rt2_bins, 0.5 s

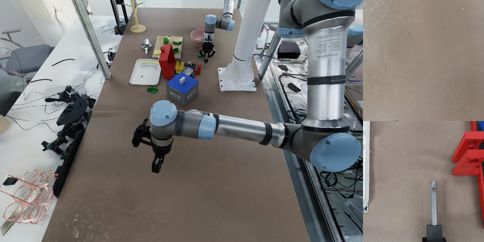R 219 -186 38, 3 26 -96, 100 -10 0, 20. L 475 804 275, 11 5 -99, -21 -97 -7, 87. Camera 377 1125 1005, 2 -58 -81, -100 -3 0

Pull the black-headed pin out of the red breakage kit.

0 126 128 123 128 128 128 255 128 128 128 128 128 128 1
